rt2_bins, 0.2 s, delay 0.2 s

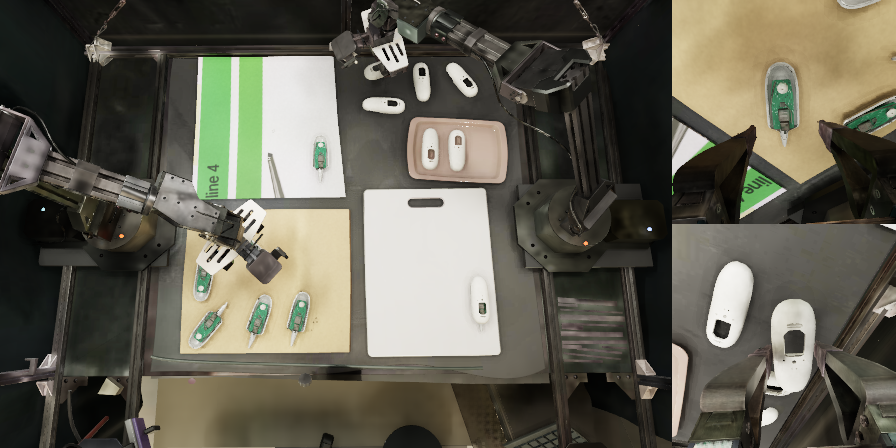R 360 -89 56, -1 -1 -100, 93 36 -2, 36. L -51 211 66, 0 -1 -100, -78 63 0, 56. Camera -218 16 986, 22 0 -98, 0 -100 0

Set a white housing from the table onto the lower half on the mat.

0 91 146 129 129 128 185 135 128 128 128 128 128 128 39
